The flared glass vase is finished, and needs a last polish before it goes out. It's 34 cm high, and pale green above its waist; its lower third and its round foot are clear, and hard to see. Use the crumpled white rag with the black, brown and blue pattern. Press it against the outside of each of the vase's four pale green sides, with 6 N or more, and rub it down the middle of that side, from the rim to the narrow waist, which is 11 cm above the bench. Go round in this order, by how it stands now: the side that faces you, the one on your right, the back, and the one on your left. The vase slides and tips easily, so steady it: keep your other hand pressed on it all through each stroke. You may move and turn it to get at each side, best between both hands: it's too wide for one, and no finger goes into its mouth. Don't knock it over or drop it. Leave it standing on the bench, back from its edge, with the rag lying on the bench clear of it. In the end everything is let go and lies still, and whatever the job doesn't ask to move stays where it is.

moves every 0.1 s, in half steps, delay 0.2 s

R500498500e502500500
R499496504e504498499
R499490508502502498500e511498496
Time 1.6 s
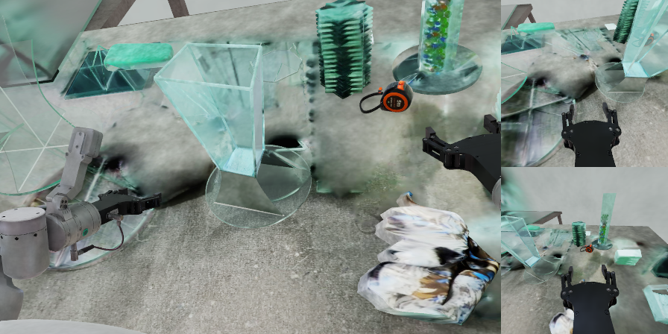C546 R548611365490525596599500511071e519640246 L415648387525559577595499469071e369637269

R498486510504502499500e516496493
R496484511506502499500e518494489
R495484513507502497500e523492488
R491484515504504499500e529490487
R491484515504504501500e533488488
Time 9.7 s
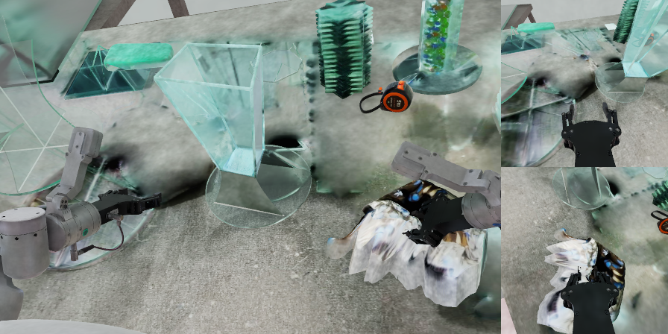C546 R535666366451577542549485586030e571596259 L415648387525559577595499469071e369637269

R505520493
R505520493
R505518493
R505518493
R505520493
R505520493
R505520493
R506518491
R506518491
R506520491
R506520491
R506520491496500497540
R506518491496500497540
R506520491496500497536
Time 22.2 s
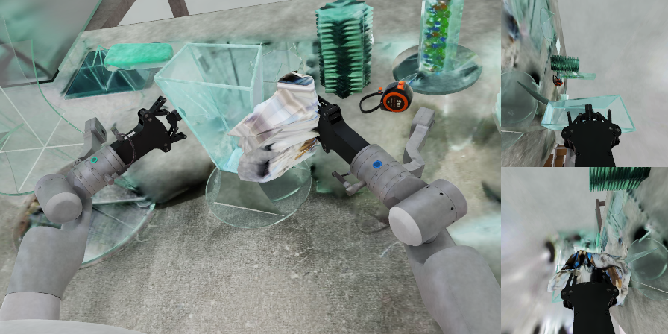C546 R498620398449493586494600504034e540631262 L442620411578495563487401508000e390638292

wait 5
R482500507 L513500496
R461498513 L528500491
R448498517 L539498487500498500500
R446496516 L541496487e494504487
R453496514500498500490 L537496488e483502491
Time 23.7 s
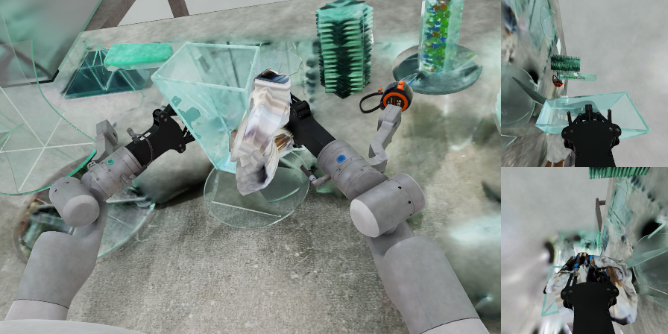C546 R487620403450493586493600504033e534633267 L449621410575496566487401508000e390639289

R481498494 L523496486502506498500
R481498494 L523496488502506498500
R483498495500490500490 L524496480502504500500
R485498493500486500490 L526496470
R491498492502484500490 L532496459500502498500e483506468
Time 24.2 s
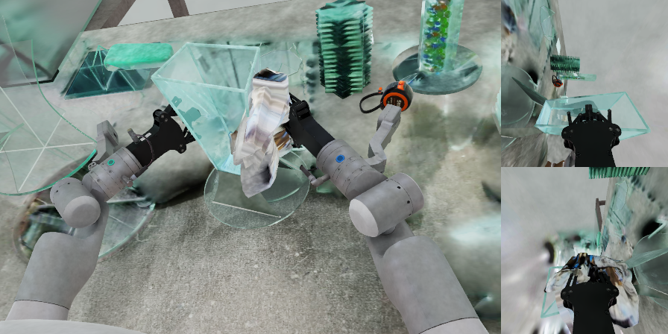C546 R486620404450493586493600504032e534633268 L449621410575495566487401507000e390639288

R497496493502482500490 L535496452500500498500e481506462
R501498496500478500490 L537496444502500500500
R503496496500478498490 L533494445502498500500
R500494498502480498490 L535494443502500498500
R497494495502478498490 L536492446502500498500e485502459
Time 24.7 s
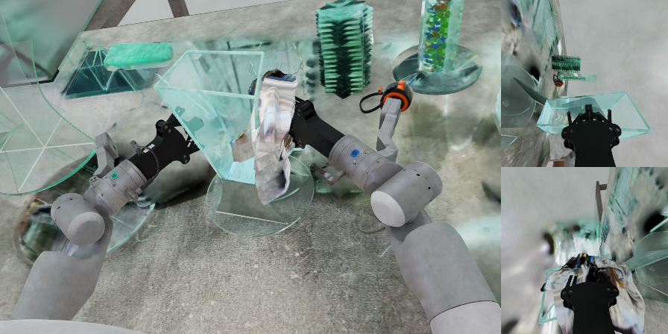C546 R487620402437493577492600502032e538630271 L451621402571496570488401507000e387640280

R493494495500478500490 L536492448500498498500e481500462
R493494495500478500490 L539492444502500498500
R489494492502478498490 L538492446502500498500
R489494492502480498490e497488528 L537492452
R487494494502484500490e498490524 L534490459500502498500e485496481
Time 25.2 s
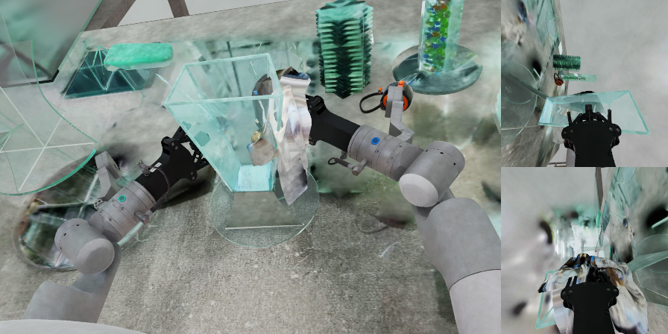C546 R489620402425493566492600501032e542625278 L455622392566496575487401505000e386641269

R483494495502488500490 L529490467e478496488
R481494492502488500490 L528490469502504498500
R483496491502488500490 L527490473
R481496490500488500490 L527490474
R479496492500490500490 L522490478e486498497
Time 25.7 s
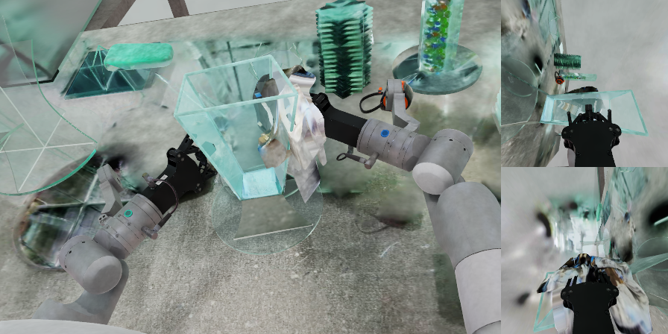C546 R489620402419493558492600501032e542622283 L458622386564496577487401505000e384640264

R479496492502490500490e510486510 L522490478502502498500e484498499
R479496490502490500490e514482511 L523490476
R483498491500492498490 L522490478
R483498491500494498490 L521488484500506498500
R481496490502494500490 L519488487
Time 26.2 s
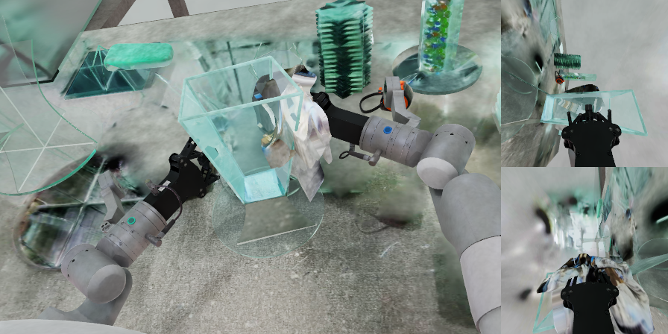C546 R489620401417493555492600500032e544620286 L459622383562496578487401505000e382640262

R481496490502494500490 L519488487503504496500
R481498490 L517488487503504496500
R481498492 L516490489
R481498492 L516490491
R481498492 L516488491
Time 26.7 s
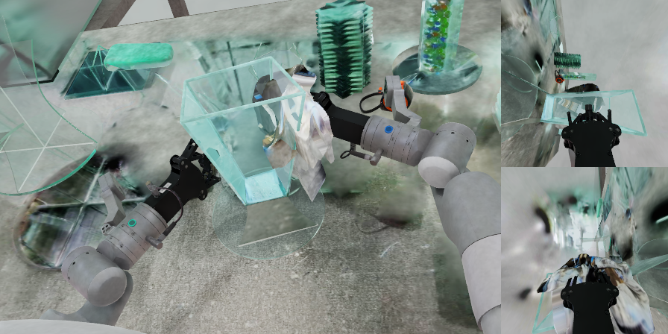C546 R489620401416493554492600501032e545619286 L459622382562496578487401505000e382640262

R481498492 L516488491
R481498492 L516490491
R481498492 L516490491
R481498492 L516488491
R481498492 L516488491
R502498513 L506490489
R524498533 L499490486
R567492557 L480490488
R601484568 L462494495
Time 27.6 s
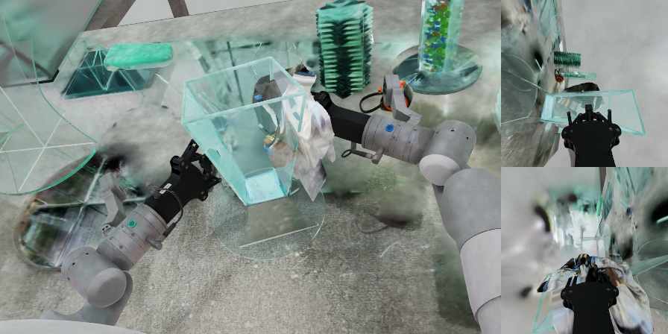C546 R490620403415493552492600500032e544617289 L460622381563495577486401505000e381639261

R622468531514504492490e536392558 L456496506502502502500
R648466493525506476490e551412520 L457496514502506502500
R642462447545510468490e585456447 L464498530501512504500
R605466416560508460490 L474498540502518509500
R564482394563506457490 L485494546504520509500
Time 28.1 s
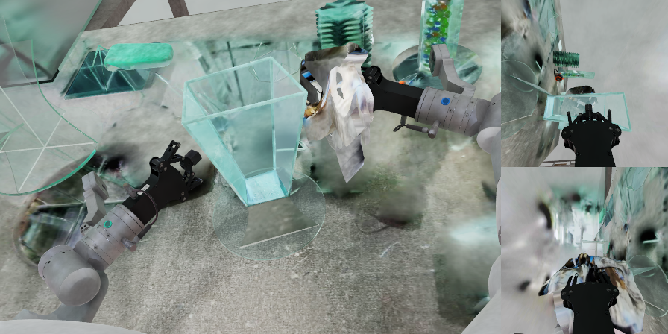C546 R514615407415491552499599515032e549600299 L451621382567495574486401506000e375638262

R542486394563508459490 L491492547505522507500
R524486393563506459490 L500494545505524507500
R511488394563506459490 L504494543506522509500
R497486398563506459490 L511494539506522509500
R488488400563506459490 L513494537505524507500
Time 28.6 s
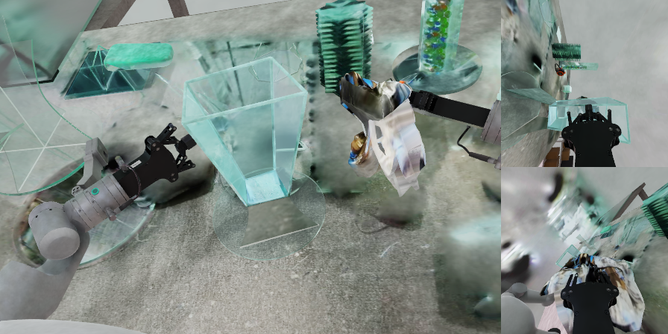C546 R526607383415491552534567566032e569595272 L450621392581498558494400505000e368635280

R479490405561506458490 L516494535505524507500
R472490407561508458490 L518494536507522507500
R463490412563508459490 L522492533507524505500
R457490415561506458490 L523492529505524505500
R448488419560504460490 L528492525505524505500
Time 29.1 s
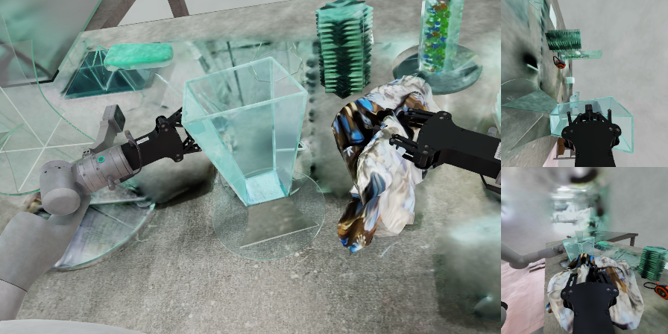C546 R521601360416490553553501585032e576582250 L454621400592501539501400502000e369630299

R443486424562506461490 L530492524507524505500
R433484431562506461490 L533490520508524503500
R426482436562504461490 L534490516508524503500e518444570
R415478442566504459490 L537492509506524503500e508434569
R401470443575504457490e493458484 L534498502507524507500
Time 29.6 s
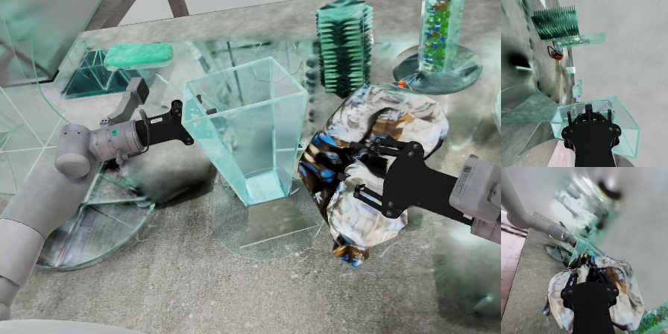C546 R507598343416492553546438564032e576565240 L461620405598504518504400496000e375621317

R382464456584506454490e497482493 L535498488507520507500
R368464464586504453490 L531498475507518507500
R371466494567500466490 L525500466504512503500
R385472530542500481490 L518500467
R427482554521500494490 L512502470e467494492
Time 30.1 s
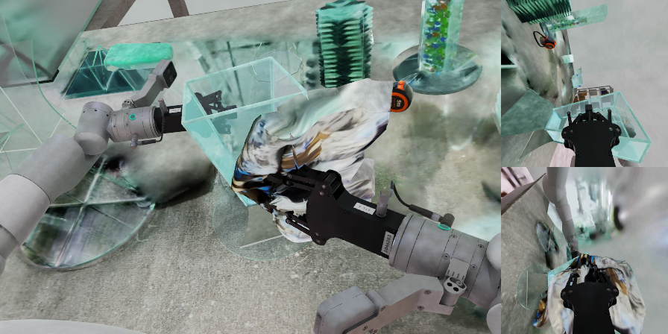C546 R483595336416494554515402512032e575563240 L469619402600506500506401490000e376608329

R459480557508498503490 L507500473e464484495
R486488552 L502506478
R493488537 L503500484
R498492520 L504498489
R499494506 L504500491e495492503
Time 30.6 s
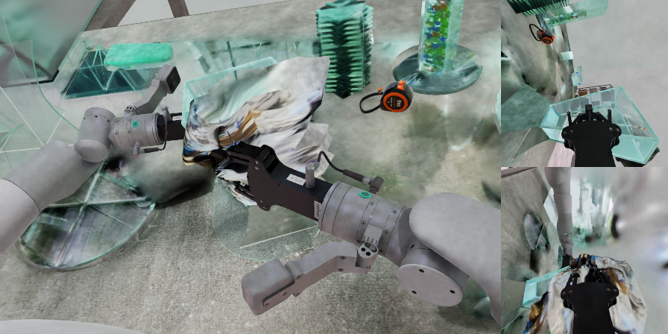C546 R470593348416492553509400499032e575584250 L471619396600507500507401489000e370607327

L503500492e497492504
L503500494
L505498495
L505498495
L505498497
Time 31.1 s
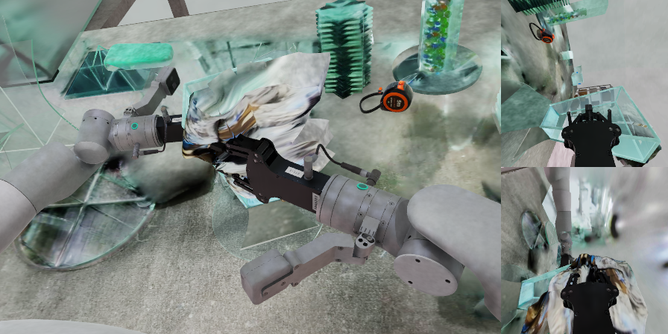C546 R470593349416491553510400499032e575586252 L471620395600507500507401489000e369606327

L505498497
L502498498
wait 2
R500500512500498500490
R499498528
R497496540
R497494540
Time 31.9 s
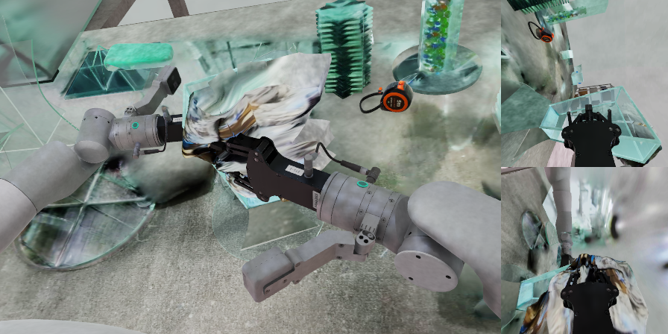C546 R470593351415492552509400499032e575587253 L471620395600507499507401489000e369606327

R495494536
R496496534
R498496530
R503498527
R504498525
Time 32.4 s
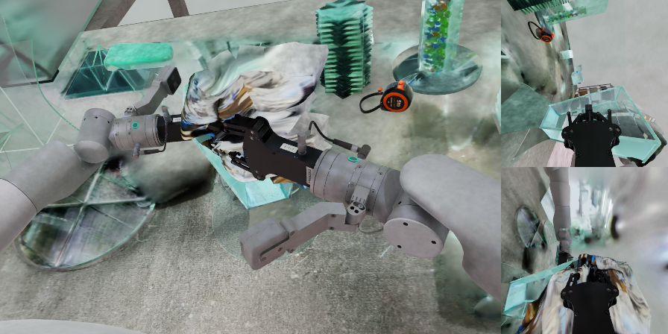C546 R468592359414491551509400499032e572594260 L471620395600507499507401489000e369606327

R505500525 L503500496
R508500522 L503500492
R511500520 L504500491
R512500523 L504500489
R512500521 L506500489
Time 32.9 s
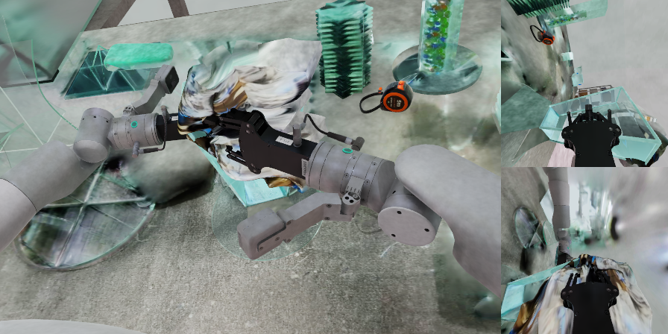C546 R467592361414491550510400499032e571596263 L471619397600507501507401489000e369606327

R515502517 L506500487
R516502513 L506500487
R516502511 L506500487
R514502513 L506500487
R512500512 L506500489
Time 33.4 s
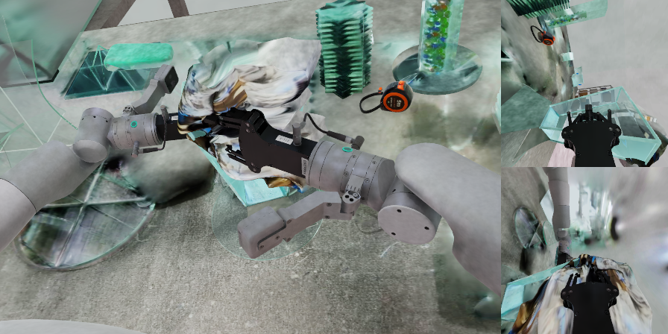C546 R467592361414491549510400499032e571596263 L471619397600507501507401489000e369606327

R512500512 L506500489
R512500510 L506500489
R512500510 L506500489
R512500510 L506500489
R510500512 L506500489
R510500512 L506500489
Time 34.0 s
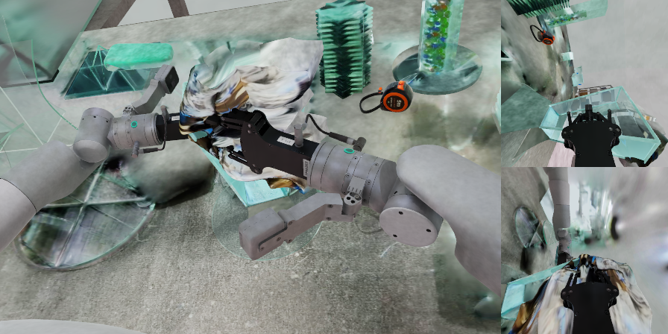C546 R468592361414491550510400499032e571595262 L471619397600507501507401489000e369606327

R510500512 L504500489
R510500512 L504500489
R510500510 L506500489
R510500510 L506500489
R510500510 L506500489
R510500510 L504500491
R510500510 L504500491
R520500512 L506500491
R530500512 L506500491
R538500515 L504500491
R540500515 L501502492
R538500515 L501502494
R534500516 L501502496
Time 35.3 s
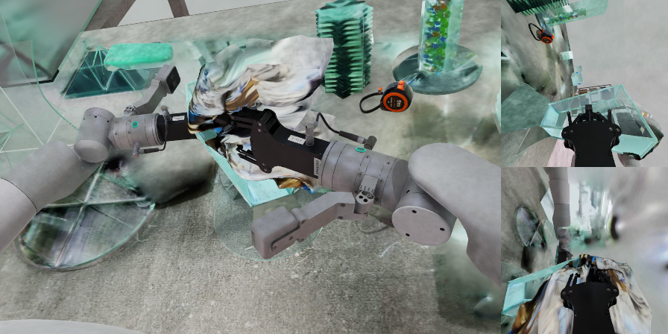C546 R471592361414491550510400499032e572594261 L471619396600507500507401489000e369606327

R522506514 L501504496
R514514513 L501504496
R508524512 L501504496
R506534513500502498490 L501504496
R506548513 L501504496
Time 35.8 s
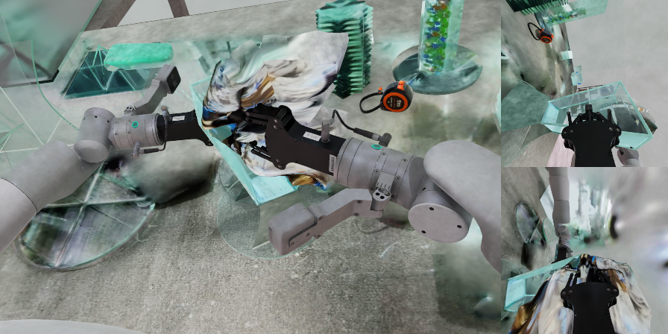C546 R475593362414490550510401498032e572593260 L471619396600506500506401489000e369606327

R506552513 L501504496
R504560511500504498490 L501504494
R502564511503504496490 L501504494
R502566511505504497490 L501504494
R502562513505504497490 L503504494
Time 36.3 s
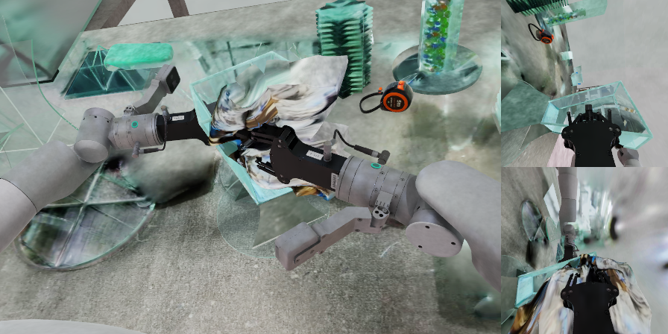C546 R475603363414490550509401495032e571597261 L471619396600506500506401489000e369606327

R501564514505504497490 L503504494
R501564514507504497490 L501504494
R502566513507504497490 L503502492
R502564513507504495490 L503502492
R502562511505504495490 L503504492
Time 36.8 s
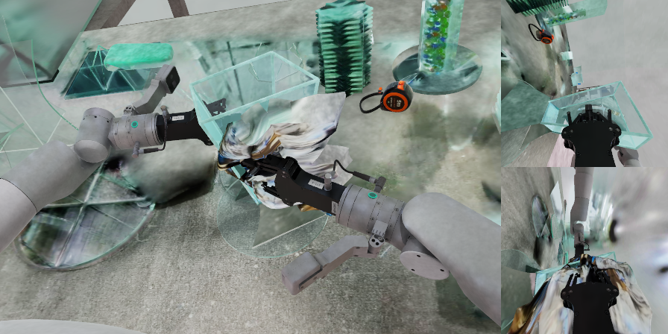C546 R474617364414488549507401487032e567604263 L471619396600506500506401489000e369606327

R502560511505506497490 L503504492
R502562511505504497490 L503502492
R500562512505504497490 L503502492
R498558512 L503504492
R498552512 L503504492
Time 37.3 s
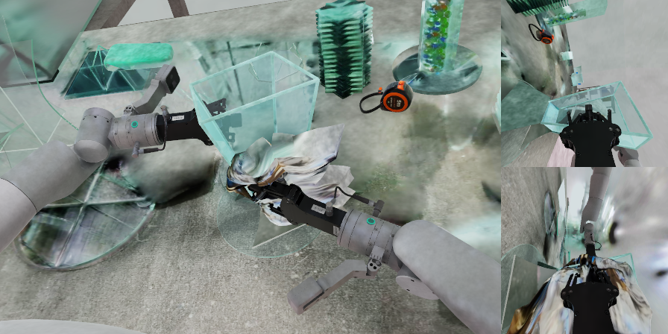C546 R474632365414488550503402481032e563610265 L471619396600506500506401489000e369606327

R500538510 L503502492
R502530509 L503502492
R503528507 L503504492
R503526507 L503504492
R501522504 L503502492
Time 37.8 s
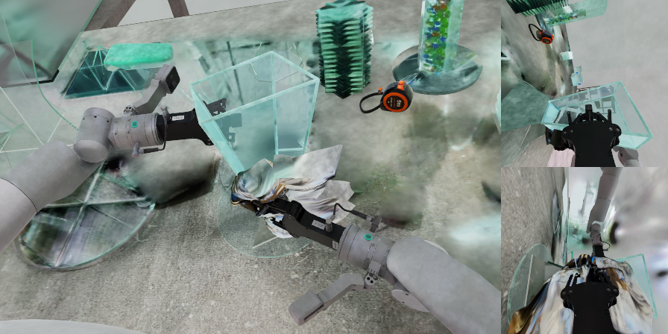C546 R473642366414487550503402480032e559614267 L471619396600506500507401489000e369606327

R501514504 L503504492
R501514506 L501504494
R501514506 L501504494
R499516508 L501504494
R499516508 L503504494
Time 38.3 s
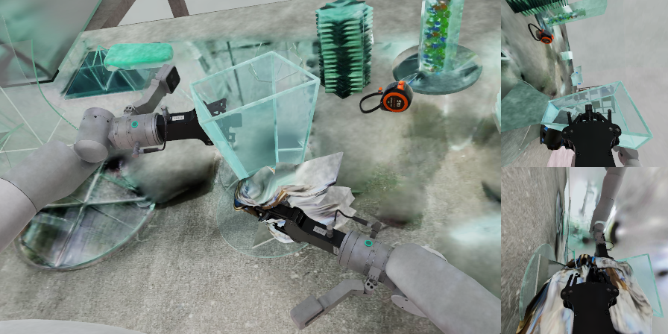C546 R474646367415487550503402481032e557616268 L471619396600506500506401489000e369606327

R501510508 L503504494
R501504506 L501504494
R501502506 L501504494
R501502506 L503504494
R501502506 L503504494
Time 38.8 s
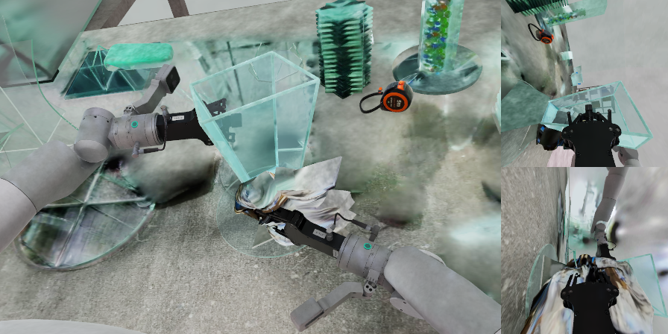C546 R473648367414487550503402481032e557617268 L471619396600506500506401489000e369606327

R503502505 L503504494
R503502505 L503504494
R501502506 L501504494
R501502506 L501504494
R503502505 L503504494
R503500505 L503504494
R503500507 L503504494
R503500507 L503504494
R503500507 L501504494
R503500507 L503504494
R503500507 L503504494
R498500477 L493504503
R495500450 L486504512
R495496406 L473502527498490500500
R499492382 L460502539496480499500e467488492
R519472373 L453506532496472499500e448496474
R539452375 L457508523496468501500
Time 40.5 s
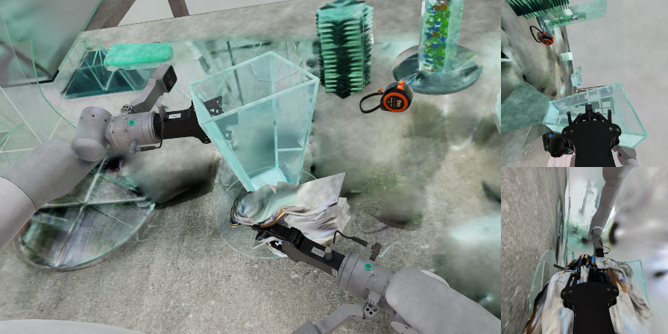C546 R472646355415487551502402479032e561612261 L468619399600505503505401491000e368606327

R568434405482498507490 L464508508494468499500
R588424431471496513490 L467508500496468497500
R602418464460496517490 L470508495496468497500
R608418485449496521490 L473508493494468497500e469534437
R610418510445494524490 L476506489494470497500e479540435
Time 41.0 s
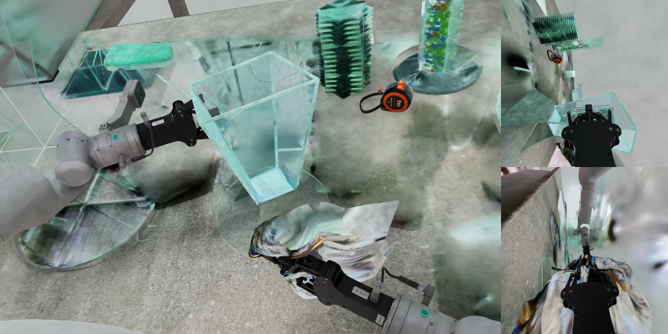C546 R487630331415487551512401495032e574588245 L460619402595503530505400496000e355608317

R609418528442494528490 L476506487495468495500
R601424547442496530490 L478506486497468495500
R593430556440498530490 L479508482496468497500
R588432565434496537490 L481508480496468497500e503542440
R592422576425494545490 L484508479497470495500e516550438
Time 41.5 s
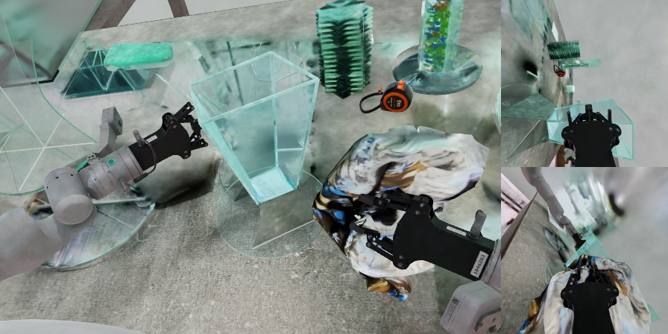C546 R512611337416492554536418544032e576567241 L456619400583501556501400500000e350615303

R594414588412492557490 L488506479496468491500
R594400599404490570490e502574525 L488506479495468493500
R582386605397486585490e498606542 L490506476497470493500
R566374604397484595490e492626566 L491508474497470495500e530536457
R542378601405484598490e485626593 L493508472497468495500e539538456
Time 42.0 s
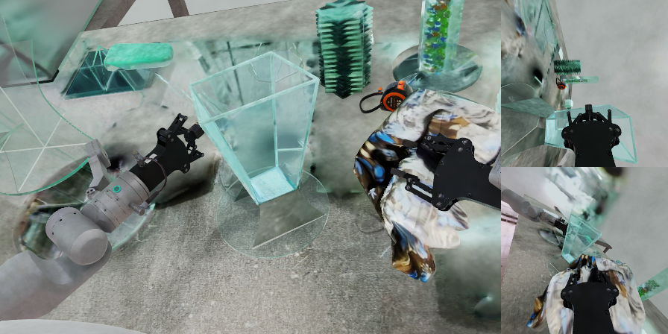C546 R529609355422506562552452570032e576571244 L452619395563499578496400502000e353624290

R529392607412488592490e476608618 L493504474498468491500
R513414618415492584490e469584637 L499508471498470491500
R503434629419496575490e462558650 L500508469497470493500
R482454631423498565490e454534650 L502508466497470493500
R470464629429500556490e449510645 L504508466499470494500
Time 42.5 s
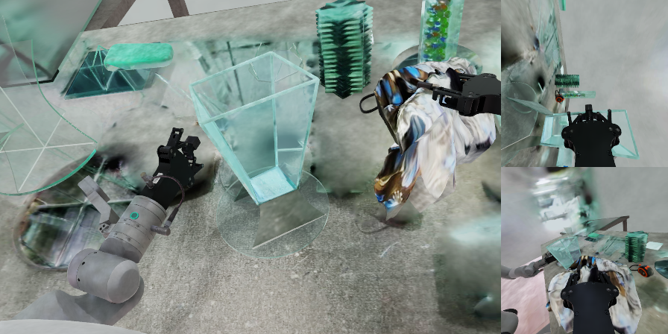C546 R539598378419504559556536574032e572590261 L450620389538496592490400500000e363633281

R452472617441500546472 L515510460499474496500
R443478611443502542472 L524512456499476496500
R417484588458500531472 L536510470498488498500e570520462
R402480567473500524490 L543512488e563516465
R410488526488498512490 L530512503
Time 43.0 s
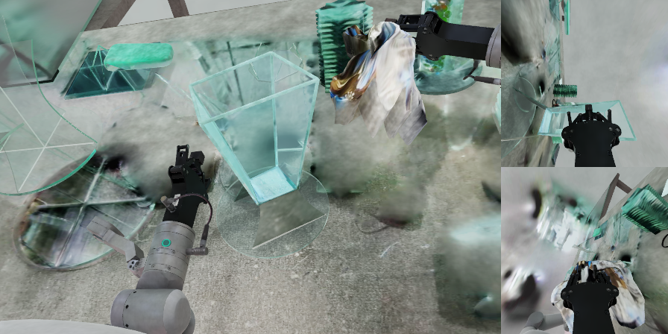C546 R530594408420505560528591531029e560594291 L454620379515493599486401496000e378639276

R420498493e508518481 L525506509
R447502480e524508468 L517500507
R469512478 L511500506
R488504488 L503504505e516502491
R495502493 L498504502e510502488
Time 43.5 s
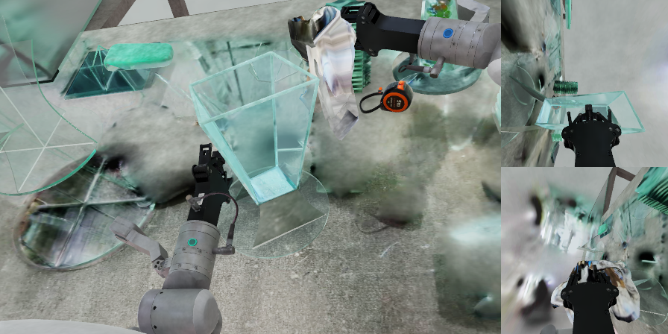C546 R512592412419503559521595523028e555598295 L462620379515495599486401497000e388641273

L496506501
L496506501
L496504501
L496504501
L496504501
L498504502
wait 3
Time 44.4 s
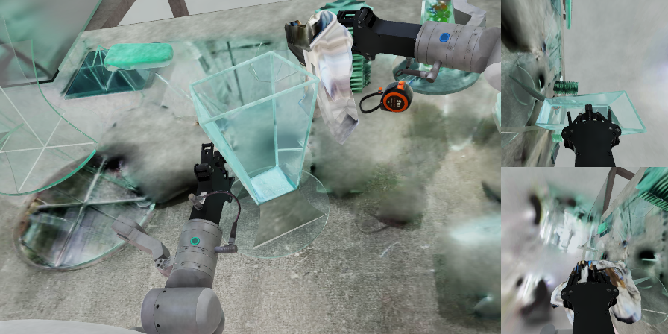C546 R511593411419504559521595523028e556599293 L462620379515495599486401497000e389641272

hold
R489500494
R476500485500502502490
R469502478
R470506476
R469506478e514498480
R468504478e513498482
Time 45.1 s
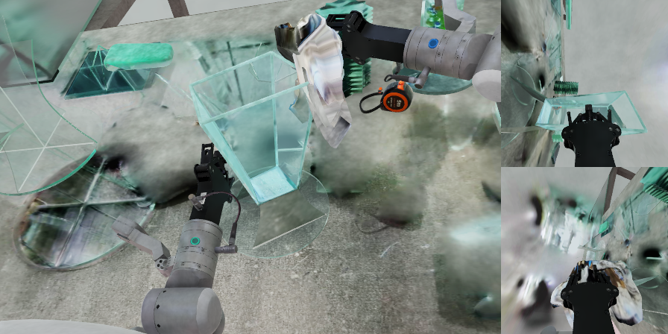C546 R506592408420503560521595523028e558601290 L462621380515495599486401497000e389641272

R469506478
R469504480
R473502483
R475500483
R474500485
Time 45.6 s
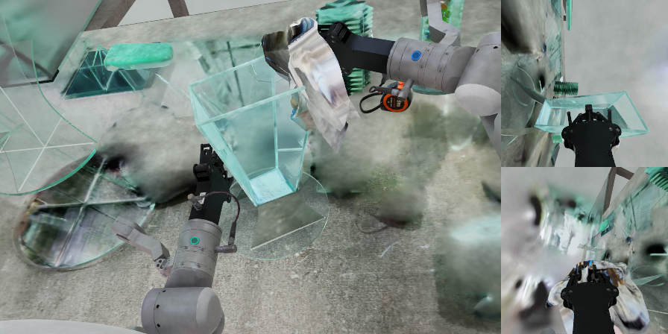C546 R501593404421503561521595523027e560601285 L462621380514495599486401497000e389641272

R474500485
R474500485
R472500485 L504498499
R474500485500494500490 L505498497
R478500488500492500490e491512502 L507498497
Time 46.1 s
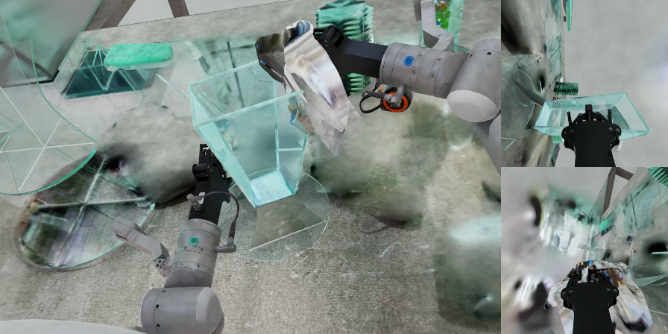C546 R499592403421503562522595522026e561602283 L461621380513495599486401497000e389641272

R478502488500492502490e491512504 L507498497
R477502490500494502490 L507498497
R477502490 L507498497
R477500490 L507498497
R479502490 L507498497
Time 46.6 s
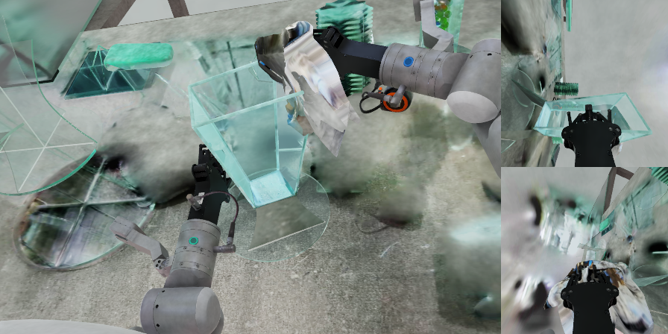C546 R498592402421503561521595523026e560603283 L461621380513495599486401497000e389641272

R479502490500494500490 L509498498
R479500490 L509498498
R479502492 L507498497
R481502492 L507498497
R481502492500494500490 L509498498
R479502492 L509498498
R479502490 L507498497
R479502490 L507498497
R479502490 L509498498
R479502490 L509498498
R479502490 L507498497
R479502490 L507498497
R480508488 L507498497
R481514484 L509498498
R478526486 L509498498
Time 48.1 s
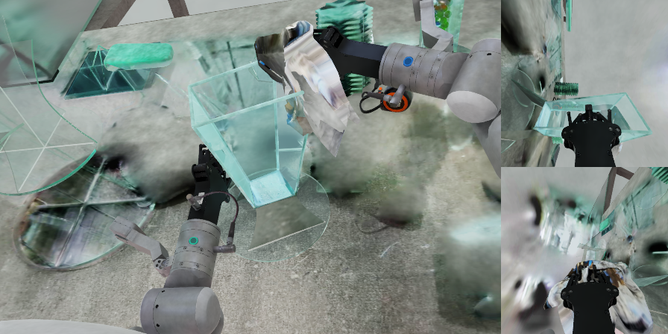C546 R498592402421503561521595523026e560603283 L461621380513495599486401497000e389641272

R476538487498494500490 L507498497
R474552487494494501490 L507498497
R470562486489494504490 L509498498
R470564488486496508490 L509498498
R468568488483498513490e477540492 L509498498
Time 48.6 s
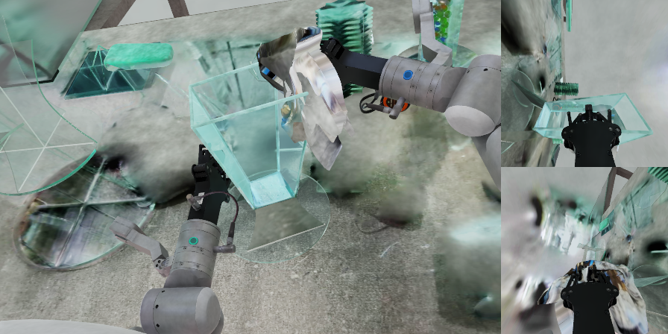C546 R498598402421502562520595522026e560606282 L461621380513495599486401497000e389641272

R468568486481498517490e472544489 L509498498
R468566486480498519490 L509498498
R468566486478500520490 L509498498
R468566486476500520490 L509496498
R466568486476500520490 L509496498
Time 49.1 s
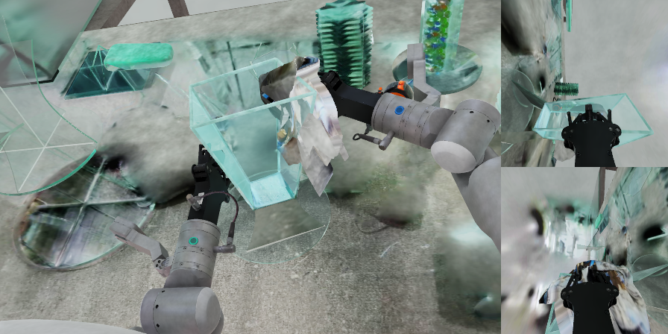C546 R496611401423500564507599508026e555613279 L461621380513495599486401497000e389641272

R466568486476500520490e458548486 L509498498
R464570483476498518490e450552487 L509498498
R462564483480498521490 L509496498
R462564483483496517490 L509496498
R462566485485496514490 L509498496
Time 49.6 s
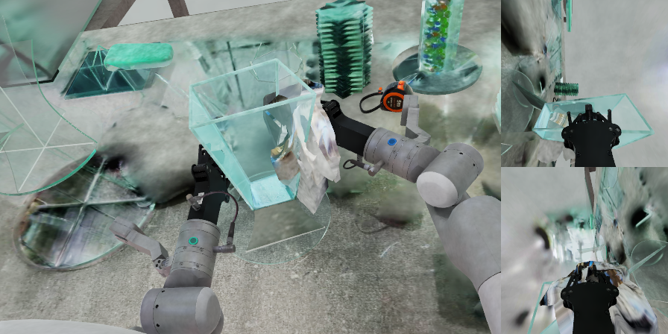C546 R494626401427500568489599489026e548621276 L461621380513495599486401497000e389641272

R462564485490496508490e450536495 L509496496
R462558483493494505490e446536496 L509496496
R466540486495494505490 L511498498
R468542486496492499490 L511498498
R470550484496492497490 L509496496
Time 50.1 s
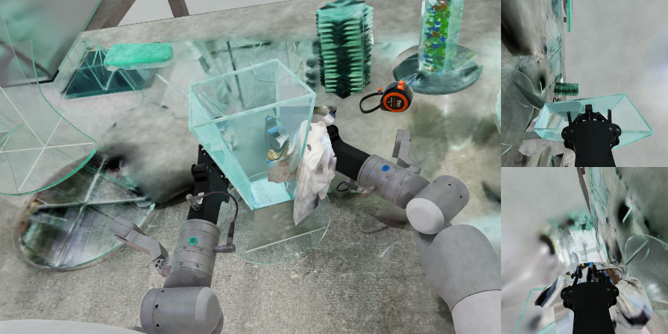C546 R492637401429498570479596482026e540628275 L461621380513495599486401497000e389641272

R470554484495492495490e471514501 L509496496
R470556484493492495490e471514501 L511496498
R473552483492494497490 L511498498
R473556481491494494490 L509496496
R473560481491492492490 L509496496
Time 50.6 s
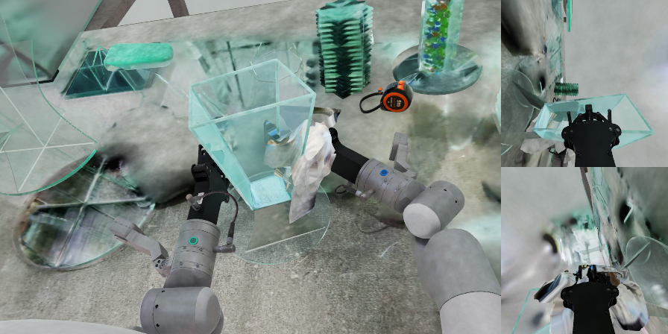C546 R492638401429494570477596484026e536629276 L461621380513495599486401497000e389641272

R473564481491492492490 L511496498
R473568481490492490490 L511496498
R471564478490490490490 L509496496
R469560478489490492490 L509496496
R468554478491490492490 L511498498
